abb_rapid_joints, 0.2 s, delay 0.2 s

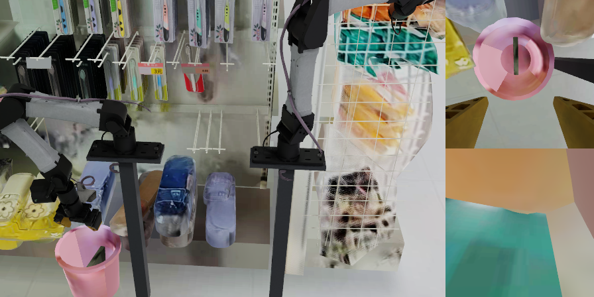R joints -63 90 94 -60 -49 -49, 277 -501 806, 84 1 -54, 2 -100 2, 94. L joints 95 169 47 27 11 105, 12 409 191, 19 -8 -98, -18 -98 4, 84. Camera -1270 -137 1418, 82 6 -57, 7 -100 0
T_ROB_R: MoveAbsJ [-63.2,90.4,94.5,-59.5,-48.6,-49.0], vmax, fine, tool0;
T_ROB_R: g_MoveTo 94.0;
T_ROB_L: MoveAbsJ [94.6,168.8,46.7,26.6,10.8,105.3], vmax, fine, tool0;
T_ROB_L: g_MoveTo 83.8;

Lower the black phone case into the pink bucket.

T_ROB_L: MoveAbsJ [94.4,166.6,45.7,26.1,11.7,104.7], vmax, fine, tool0;
T_ROB_L: g_MoveTo 94.0;
